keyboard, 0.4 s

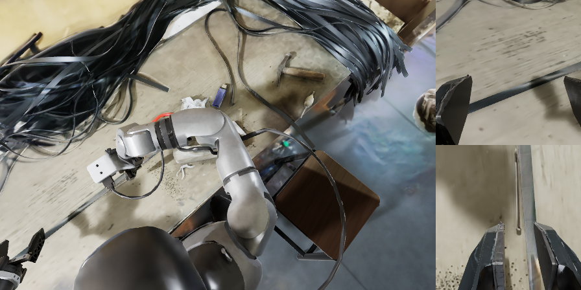R -245 661 113, -35 90 -27, -59 2 81, 24. L -439 595 -46, -19 62 76, 95 -9 31, 80. Camera 711, 0 96 28, 100 0 0

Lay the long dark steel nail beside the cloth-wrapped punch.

R> a9 f1 s4 q1 j1
